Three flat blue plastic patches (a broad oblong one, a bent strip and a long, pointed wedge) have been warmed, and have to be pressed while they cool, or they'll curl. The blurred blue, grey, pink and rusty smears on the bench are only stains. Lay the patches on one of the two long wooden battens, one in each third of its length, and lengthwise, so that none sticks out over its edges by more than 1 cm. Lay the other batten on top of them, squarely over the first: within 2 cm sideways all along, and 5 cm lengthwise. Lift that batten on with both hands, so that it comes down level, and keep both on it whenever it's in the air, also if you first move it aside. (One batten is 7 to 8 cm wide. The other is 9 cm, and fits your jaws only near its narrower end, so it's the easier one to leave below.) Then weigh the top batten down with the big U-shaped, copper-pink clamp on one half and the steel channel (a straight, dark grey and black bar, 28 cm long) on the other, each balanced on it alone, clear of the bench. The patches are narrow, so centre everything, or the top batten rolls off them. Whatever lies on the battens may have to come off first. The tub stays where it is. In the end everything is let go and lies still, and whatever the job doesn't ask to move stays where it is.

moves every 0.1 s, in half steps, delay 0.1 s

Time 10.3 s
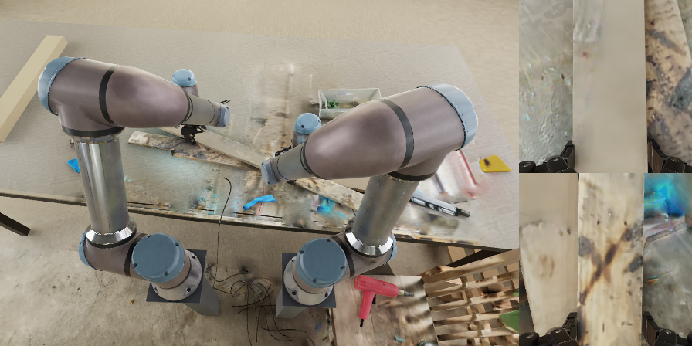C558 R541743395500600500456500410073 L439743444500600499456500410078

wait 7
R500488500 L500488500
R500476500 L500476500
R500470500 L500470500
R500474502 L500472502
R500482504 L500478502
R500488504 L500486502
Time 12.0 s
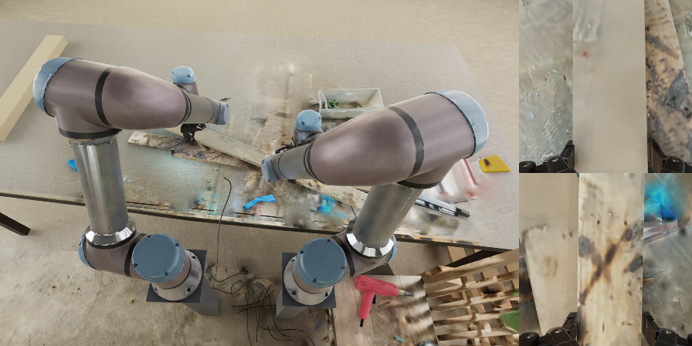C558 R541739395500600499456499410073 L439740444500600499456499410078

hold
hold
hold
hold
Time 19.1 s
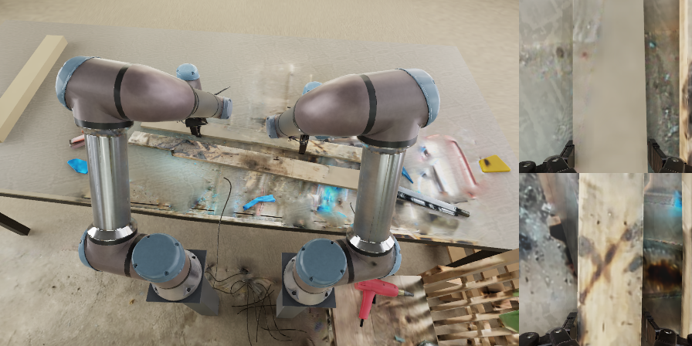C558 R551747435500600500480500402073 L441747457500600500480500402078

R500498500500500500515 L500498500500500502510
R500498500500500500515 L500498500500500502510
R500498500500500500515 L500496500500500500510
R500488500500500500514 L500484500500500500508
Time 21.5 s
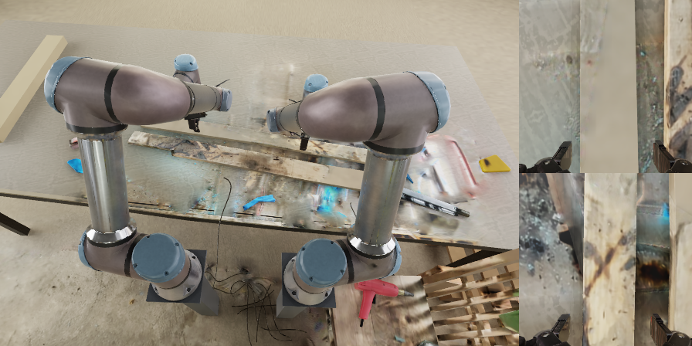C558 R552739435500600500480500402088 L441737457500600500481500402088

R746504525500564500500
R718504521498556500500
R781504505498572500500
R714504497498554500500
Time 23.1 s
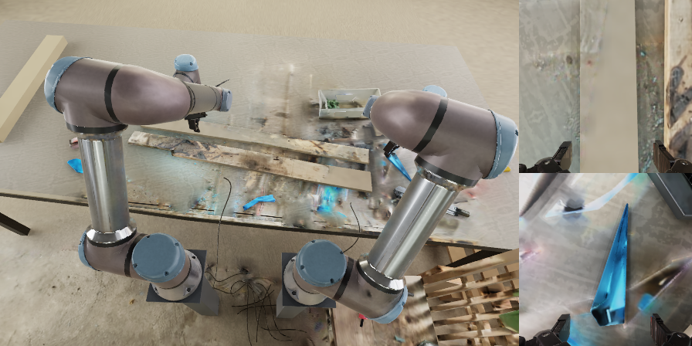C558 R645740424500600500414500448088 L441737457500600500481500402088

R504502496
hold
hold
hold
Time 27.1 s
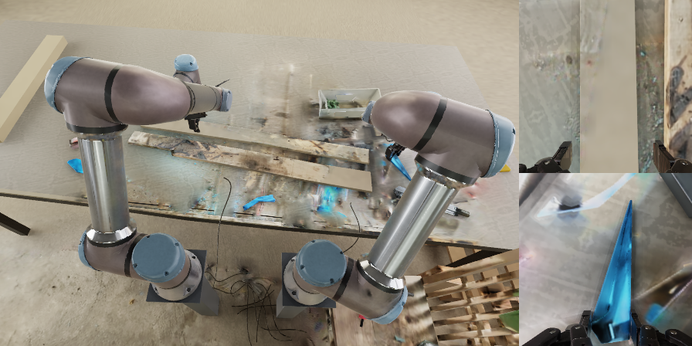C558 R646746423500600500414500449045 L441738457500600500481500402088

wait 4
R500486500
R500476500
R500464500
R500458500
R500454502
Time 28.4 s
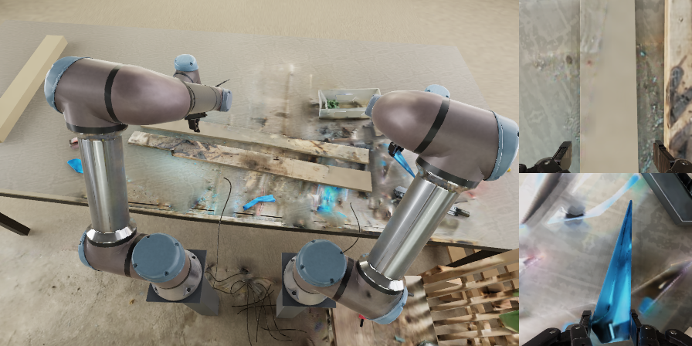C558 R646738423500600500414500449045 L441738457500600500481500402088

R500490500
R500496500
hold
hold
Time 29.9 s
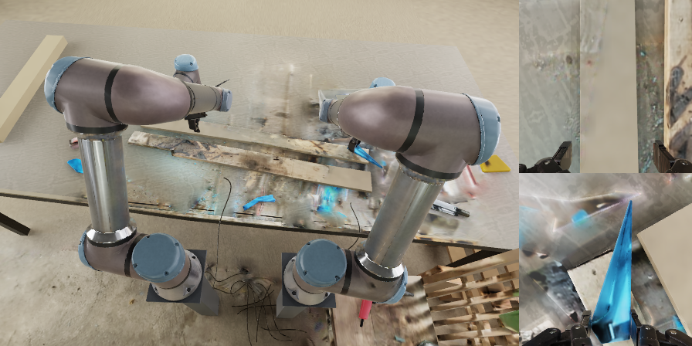C558 R599735426500600500441500420045 L441738457500600500481500402088

R287504431500438500490
R282508409500432500490
R299510396500434500490
R319512393500436500490
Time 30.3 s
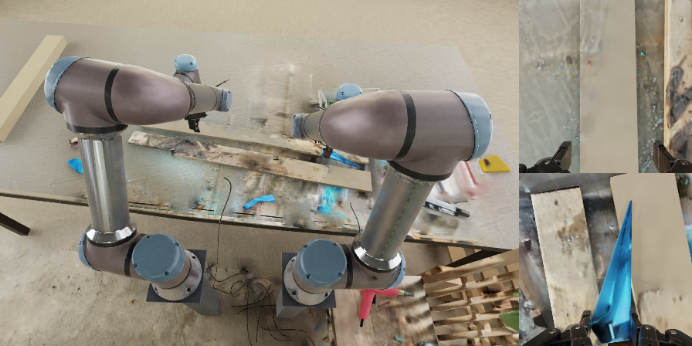C558 R571735418500600500465500406045 L441738457500600500481500402088

R358512407500448500490
R408508432500464500490
R447506457500478500490
R472504476500488500490
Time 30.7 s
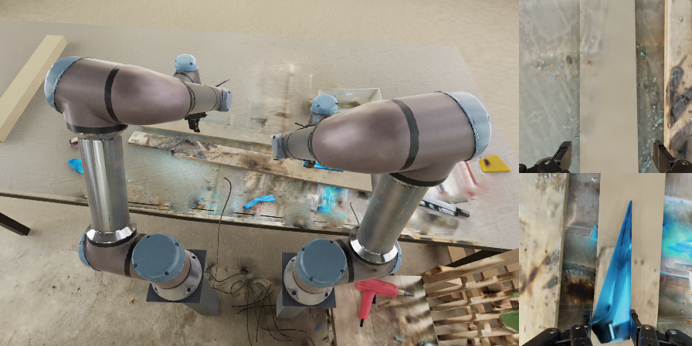C558 R553736407500600500487500401045 L441738457500600500481500402088

R487504487
R494502492
R498502496
hold
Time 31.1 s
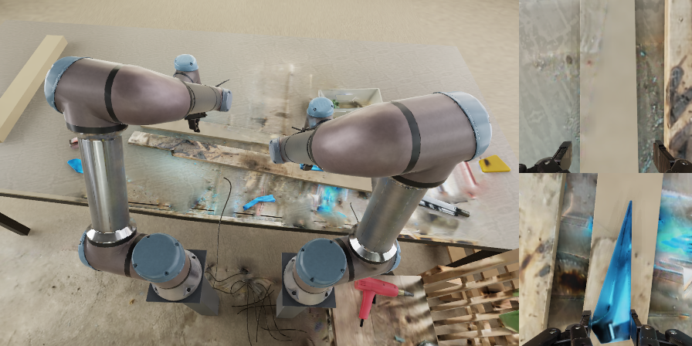C558 R551736405500600500490500400045 L441738457500600500481500402088

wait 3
R502504500
R502508500
R502512500
R502514498
R500514498
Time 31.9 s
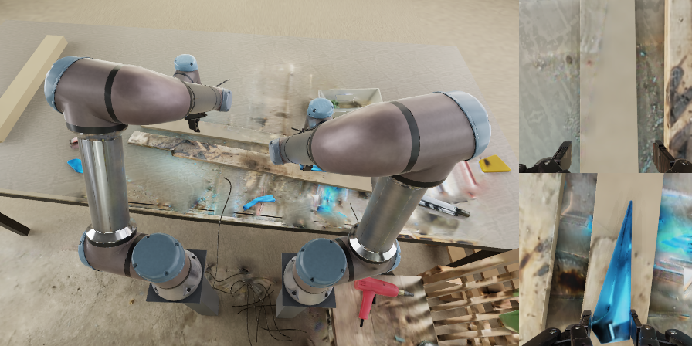C558 R550737405500600500491500400045 L441738457500600500481500402088

R500514498
R500512498
R500512500
R500510500
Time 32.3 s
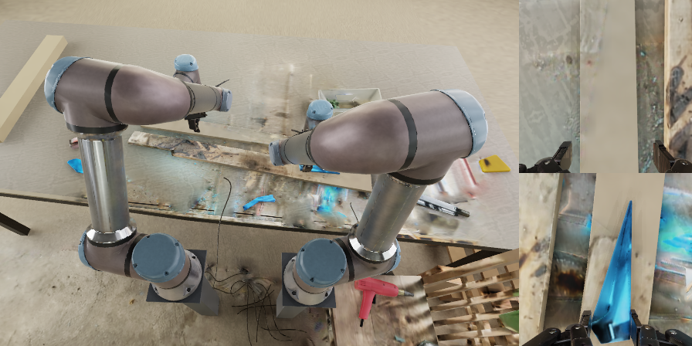C558 R551738405500600500491500400045 L441738457500600500481500402088

R500510500
R500510500
R500510498
R500510498
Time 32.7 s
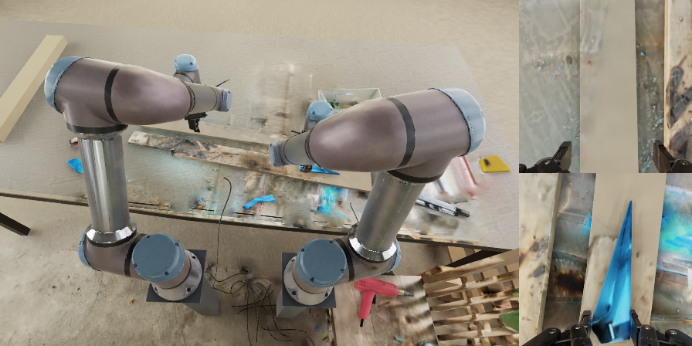C558 R551739405500600500491500400045 L441737457500600500481500402088

R500510498
R500510498
R500510500
R500508500
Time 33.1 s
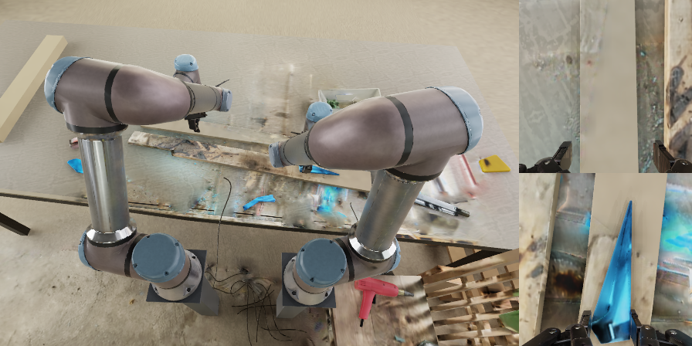C558 R551740405500600500491500400045 L441737457500600500481500402088

R500506500
R500504500
hold
hold
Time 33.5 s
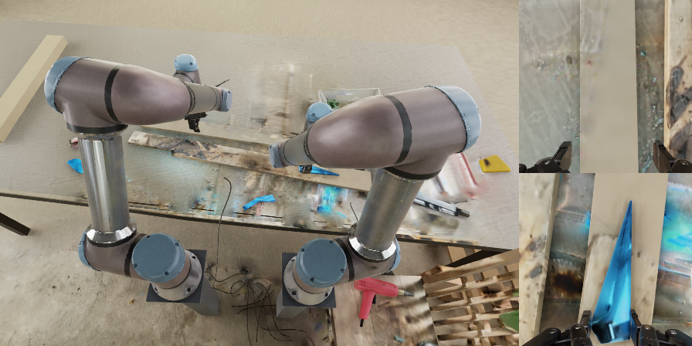C558 R551741405500600500491500400045 L441737457500600500481500402088

hold
R500500500500500500525
R500500500500500500525
R500498500500500500525
R500498500500500500525
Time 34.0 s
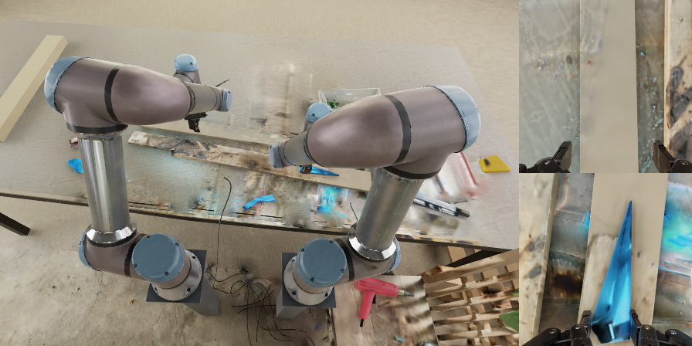C558 R551741405500600500490500400046 L441737457500600500481500402088

R500486500500500500522
R500474500500500500506
R500462500
R500460502
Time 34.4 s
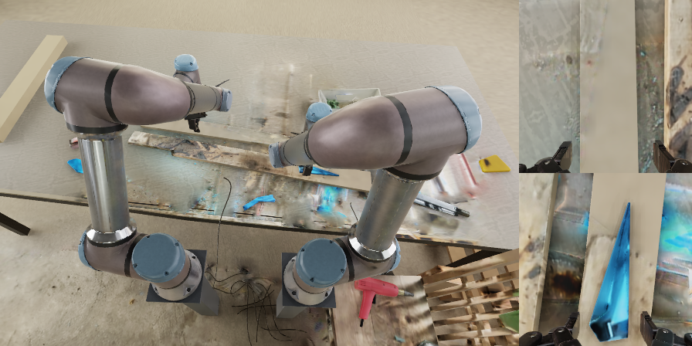C558 R551740405500600500490500400070 L441737457500600500481500402088

R500468502
R500478502
R500488502
R500492502
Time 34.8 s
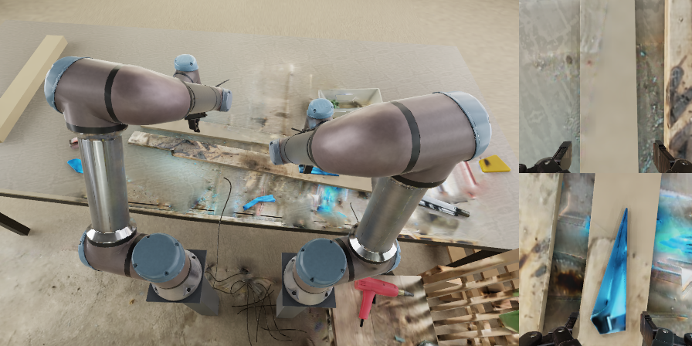C558 R551736405500600500490500400070 L441737457500600500481500402088

R500496502
hold
hold
hold
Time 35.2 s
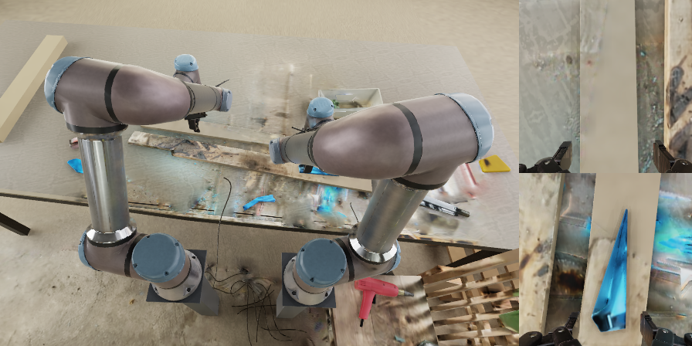C558 R551735405500600500490500400070 L441737457500600500481500402088

hold
R486502493500496500500
R450504473500488500500
R404506442500478500500
R360510404500466500500
R334514370498456500500
R328518344498450500500
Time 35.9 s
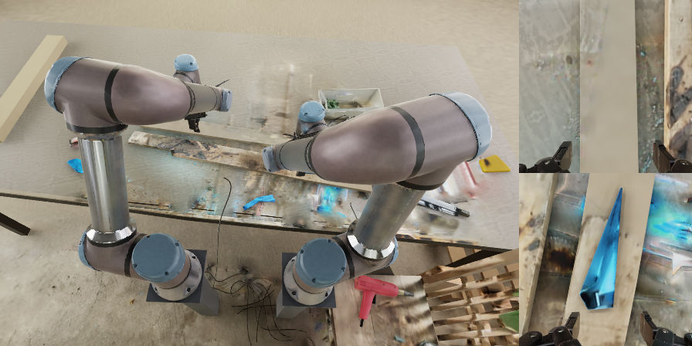C558 R541736399500600500499500400070 L441737457500600500481500402088

R343520333498448500500
R374520341500452500500
R410518373500462500500
R445512413500474500500
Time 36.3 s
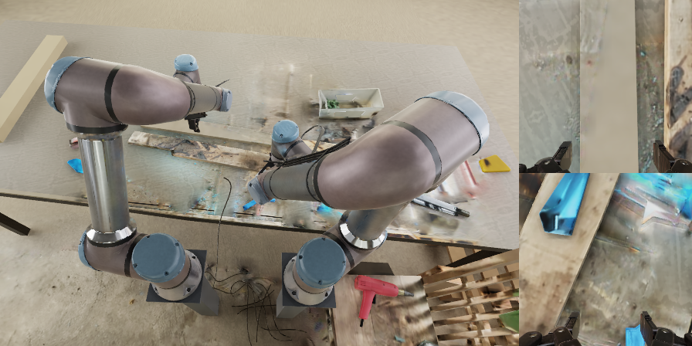C558 R521738381500600500519500402070 L441737457500600500481500402088

R471508448500484500500
R486504471500492500500
R495504484
R498502492
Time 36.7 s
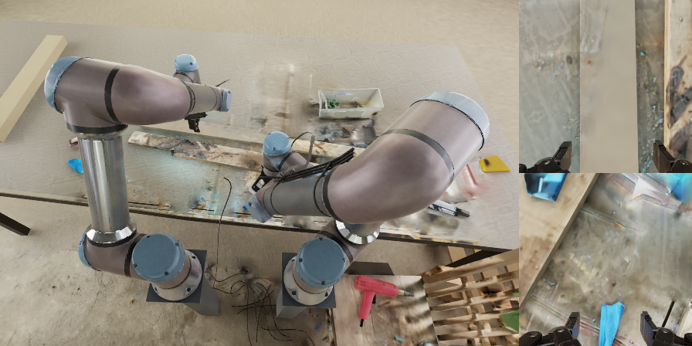C558 R516739373499600500528500404070 L441737457500600500481500402088

R500502496
hold
hold
hold
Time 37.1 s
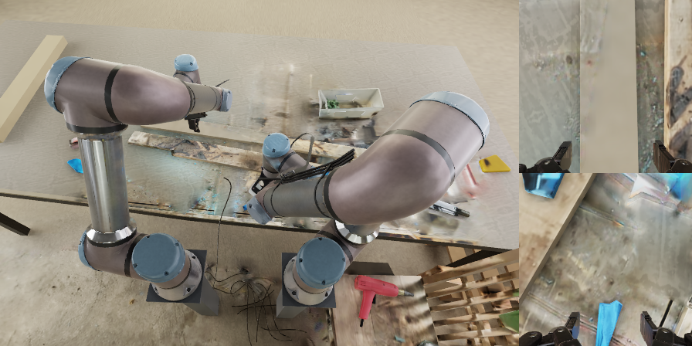C558 R516739372499600500528500404070 L441737457500600500481500402088

hold
L486500501
L448500501
L392502497500502500500
L323504489
L258508475500506500500
L294508475
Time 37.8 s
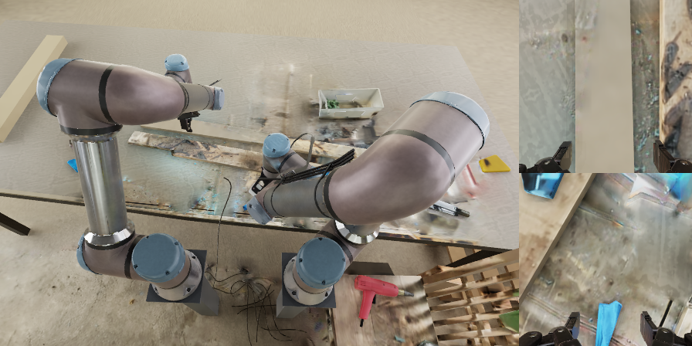C558 R516739372499600500528500404070 L429737456500600500480500402088

L255510455500506500500
L219510429500508500500
L270508438
L234508408500506500500
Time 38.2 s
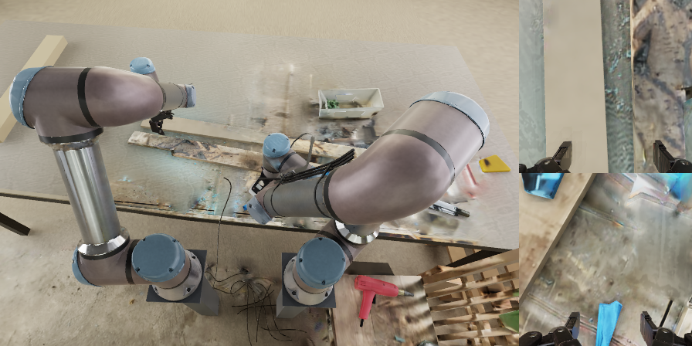C558 R516739372499600500528500404070 L400738452500600500478500403088

L305508428
L269508396500506500500
L245510365500506500500
L292508385
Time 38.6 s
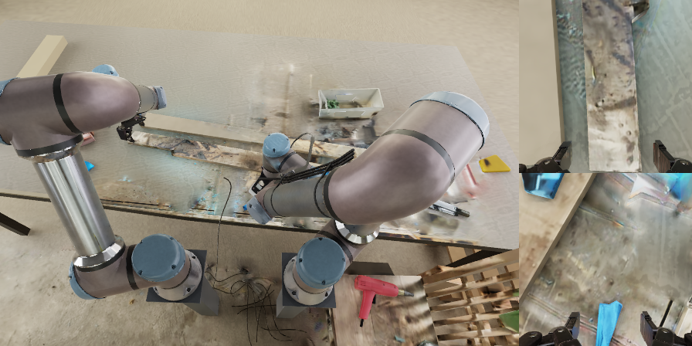C558 R516739372500600500528500404070 L372739442500600500475500403088

L279510359500506500500
L286510345500506500500
L334508374
L342508368500506500500
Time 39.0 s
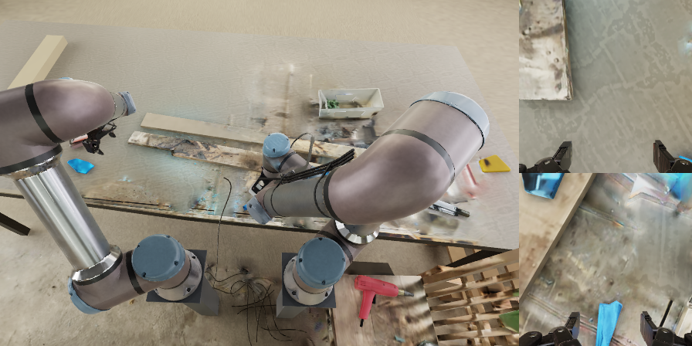C558 R516739372500600500528500404070 L345740425500600500473500404088

L366506378
L392506398
L425504428
L455504455
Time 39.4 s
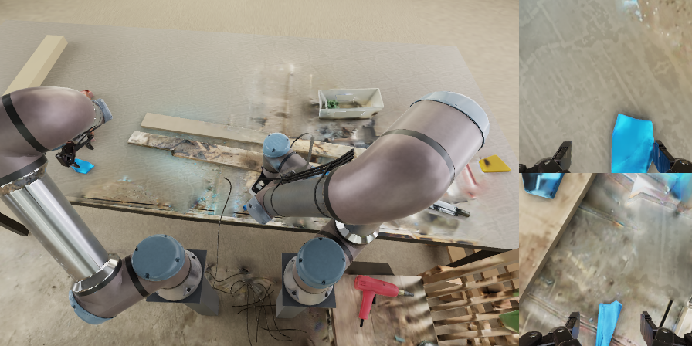C558 R516739372500600500528500404070 L328740411500600500471500404088

L476502475
L487502489
L494502494
L496502498
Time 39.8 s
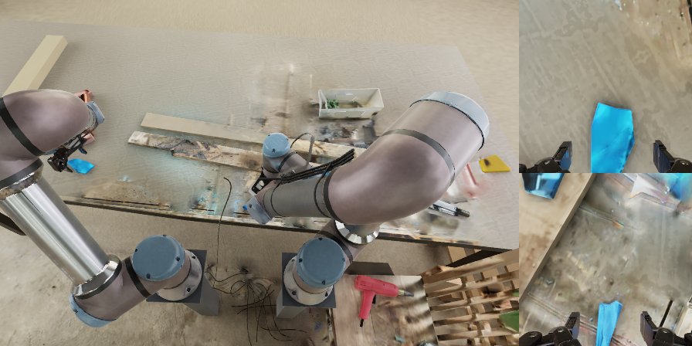C558 R516739372500600500528500404070 L324741407500600500471501404088

hold
hold
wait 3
R500504500500500500490 L502504500500502500495
R500508500500500500490 L502508500500502500495
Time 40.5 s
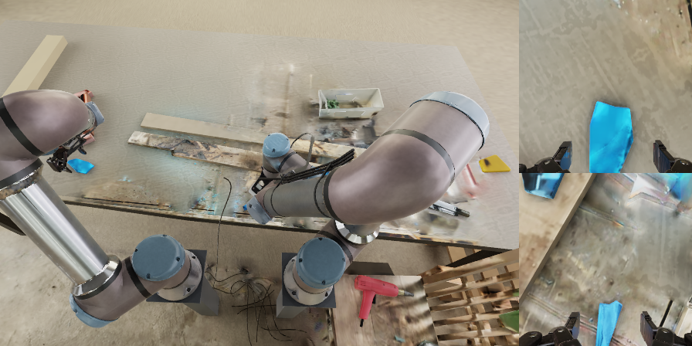C558 R516739372500600500528500404070 L324741407500600500471500404088

R500512498500502500490 L504512498500502500495
R502516498 L504514498
R502516498 L504514498
R502516498 L504512500
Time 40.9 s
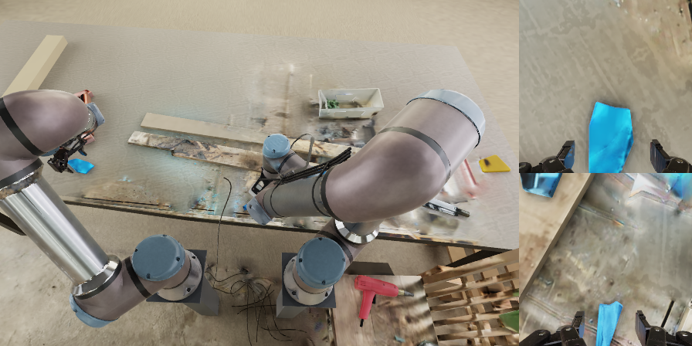C558 R516740372499600500528500404059 L324742407500600500470500405083

R500514498 L502512500500502500500
R500512498 L502510500
R500510500 L502510500
R500510500 L502508500
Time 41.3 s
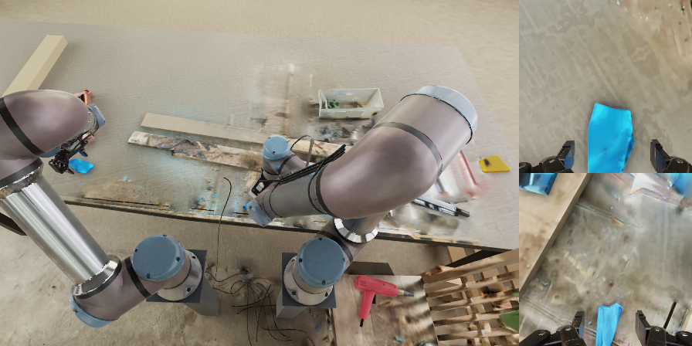C558 R516742372499600500527500404059 L324743407500600500470500405083

R500510500 L502508500
R502510500 L504508500
R502510498 L504508500500502500500
R502510498 L504508500
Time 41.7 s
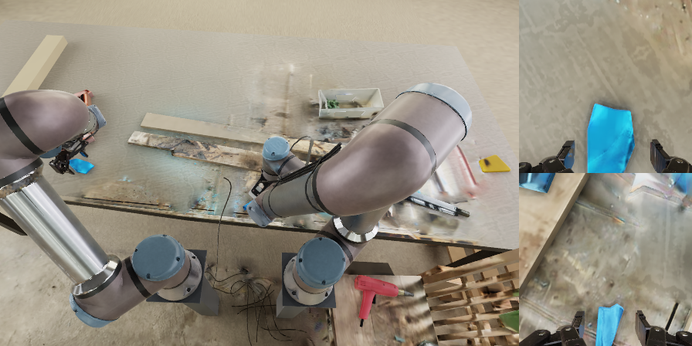C558 R516743372499600500527500404059 L324744407500600500469500405083

R502510498 L502508500
R500510500 L502508500
R500508500 L502508500
R500508500 L502508500
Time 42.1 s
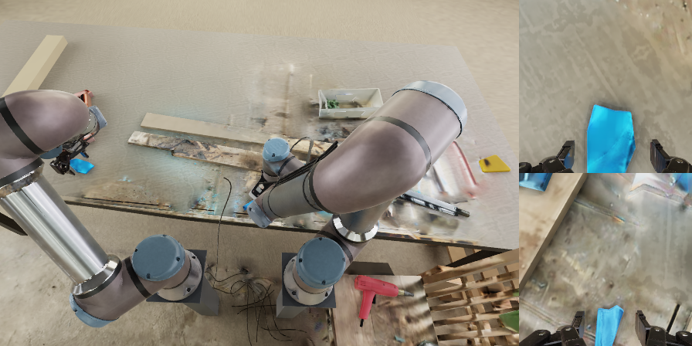C558 R516744372499600500527500404059 L324745407500600500469500405083

R500508500 L502508500
R500506498 L502506500
R500504498 L502504500
hold
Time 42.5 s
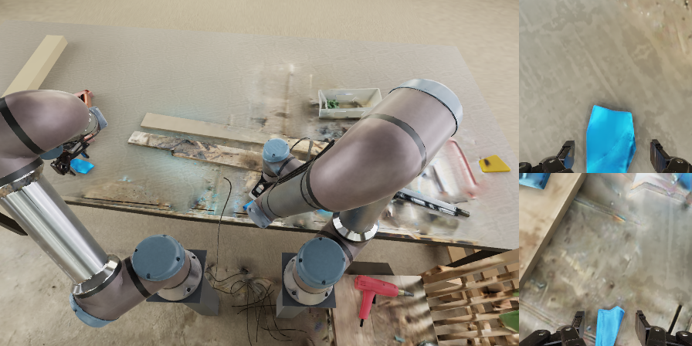C558 R516745372499600500527500404059 L324746406500600500469500405083

hold
hold
R502500500500502498460 L502500500500502500460
R502500500500502498460 L502500500500502500460
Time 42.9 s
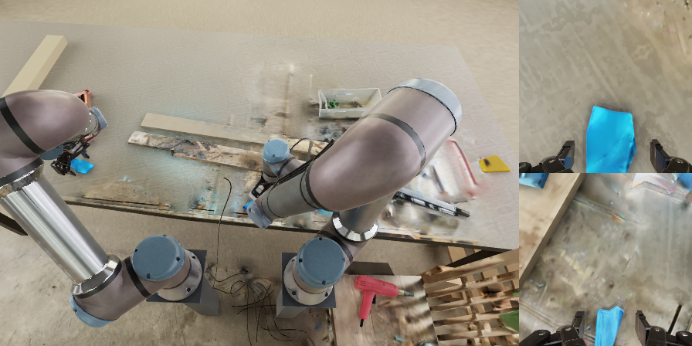C558 R516745372499600500527500404059 L324746406500600500469500405083

R502500500500502500460 L500500500500502500460
hold
R500500502500500500460 L500498500500500500460
R500500502500500500468 L500498500500500500460
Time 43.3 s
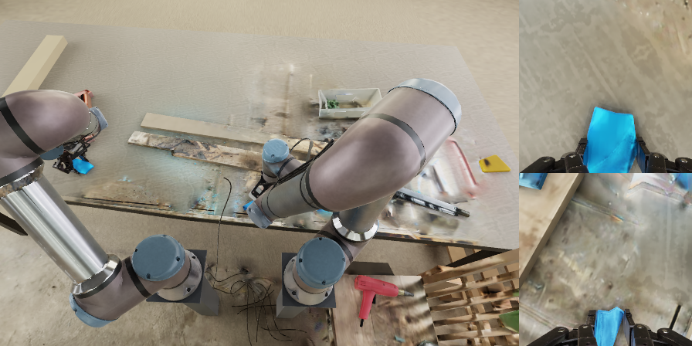C558 R516745372500600500527500404032 L324746406500600500468500405054

R500500502500500500470 L500498500500500500460
R498500500500500500470 L500498500500500500460
R498500500500500500470
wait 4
R500490500 L498488502
R500480500 L498476502
R500470500 L498464502
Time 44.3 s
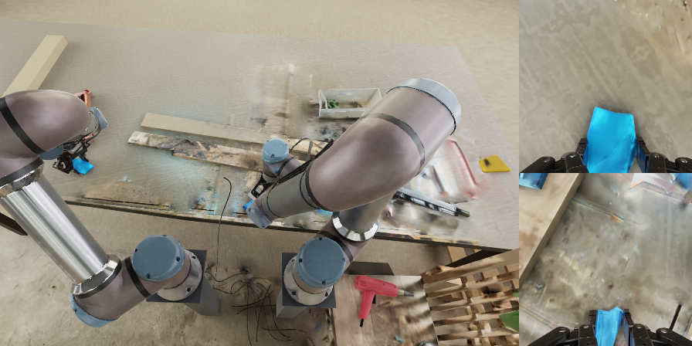C558 R516745372500600500527500404032 L325746406500600500468500405054

R500464502 L500458500
R500460500 L500454500
R500460500 L500452500
R500466500 L500460500
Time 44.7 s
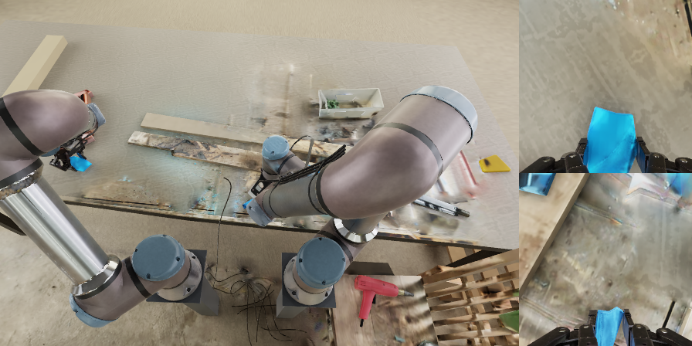C558 R516741372500600500527500404032 L324741406500600500468500405054

R500474500 L500470500
R500484502 L500482500
R500490502 L500490500
R500494502 L500496500
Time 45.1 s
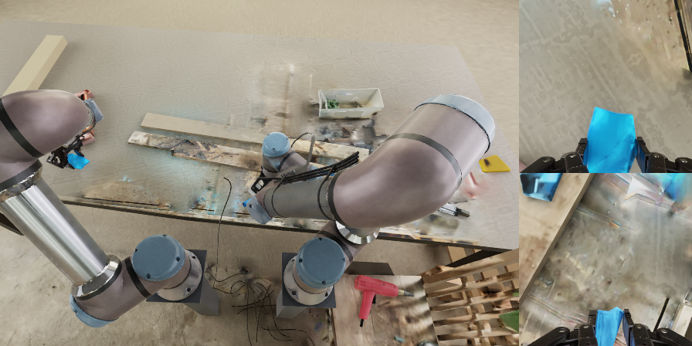C558 R516738372500600500527500404032 L325737406500600500468500405054

hold
hold
hold
hold
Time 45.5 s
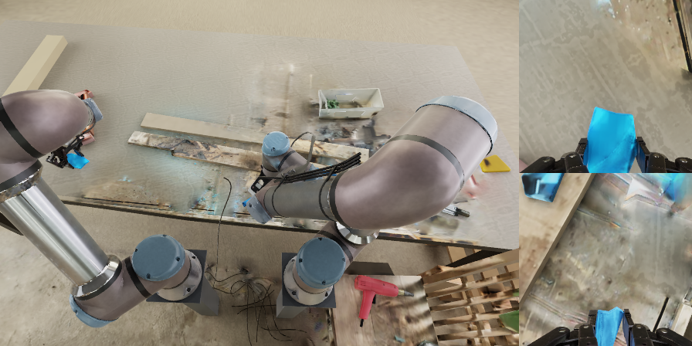C558 R516737372500600500526500404032 L325737406500600500468500405054

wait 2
R497498520500508500490
R495492574500530500490
R497486646500558500490
R511488712500584500490
R531494743500594500490
R539500718500584500490
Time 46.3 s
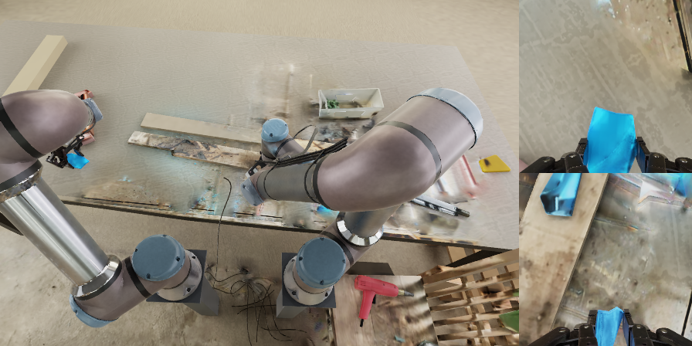C558 R515736387500600500507500400032 L324737406500600500468500405054

R538504658498560500490
R528506596498538500490
R517506551498520500490
R507504524500510500490
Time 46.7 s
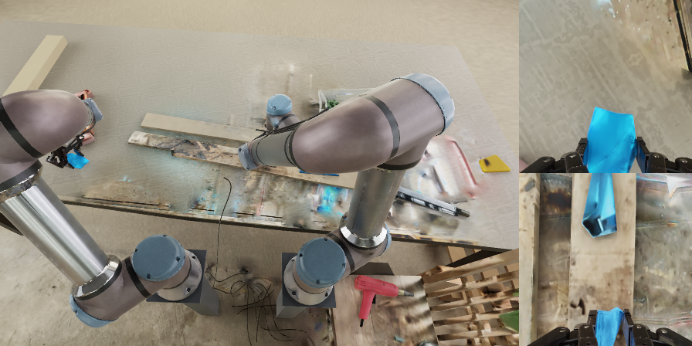C558 R519735408500600500479500402032 L324737406500600500468500405054

R503504510
R502504504
R500502500
hold
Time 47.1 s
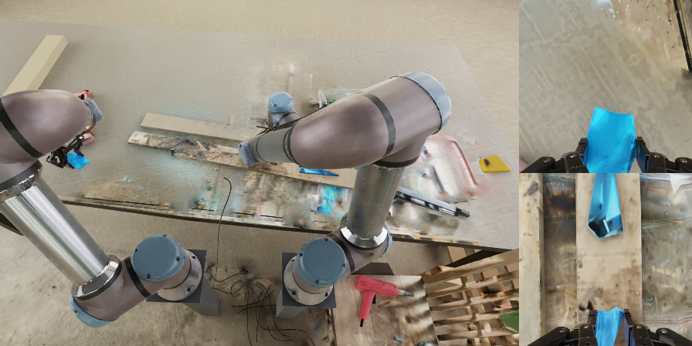C558 R520736410500600500475500403032 L324737406500600500468500405054

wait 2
L513500509
L546500531500498500490
L598498562500496500490
L660498592500492500490
